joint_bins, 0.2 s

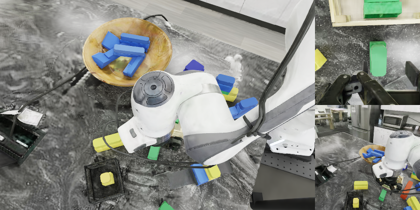R joints 21 1 10 -132 0 131 -62, 437 259 69, -2 -1 -100, -100 -2 2, 62. Camera 385 428 697, 13 -43 -89, -95 -31 1

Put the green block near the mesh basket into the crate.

128 136 128 126 126 138 129 176
